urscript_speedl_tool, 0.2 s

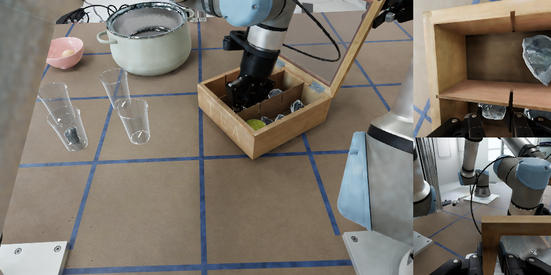R 333 294 621, -80 29 -52, -55 0 84, 24. L 72 504 574, -22 96 -16, 81 27 51, 32. Camera 534, -2 71 70, 100 3 0

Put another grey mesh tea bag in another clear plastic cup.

speedl(in_tool([0.000, 0.000, 0.000, 0.00, 0.00, 0.00]), a=5) # right
rq_move(255) # right
speedl(in_tool([0.001, -0.003, -0.045, 0.00, 0.00, 0.00]), a=5) # left
rq_move(255) # left
